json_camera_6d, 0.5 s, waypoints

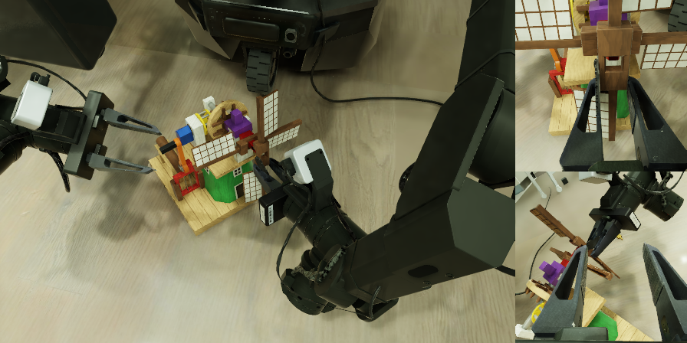R -139 -28 461, 98 22 -5, -22 96 -18, 44. L 11 -5 559, -55 -55 63, 83 -40 38, 20. Camera 642, 0 -58 -82
{"right": {"position": [-0.139, -0.028, 0.461], "rotation": [-0.007, -0.188, -0.982, -0.222, 0.958, -0.182], "gripper": 0.044}, "left": {"position": [0.011, -0.005, 0.559], "rotation": [-0.041, -0.732, -0.680, 0.832, -0.401, 0.382], "gripper": 0.020}}

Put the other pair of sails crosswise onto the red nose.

{"right": {"position": [-0.139, -0.028, 0.461], "rotation": [-0.007, -0.188, -0.982, -0.222, 0.958, -0.182], "gripper": 0.045}, "left": {"position": [0.007, -0.008, 0.564], "rotation": [-0.040, -0.730, -0.683, 0.832, -0.403, 0.381], "gripper": 0.000}}
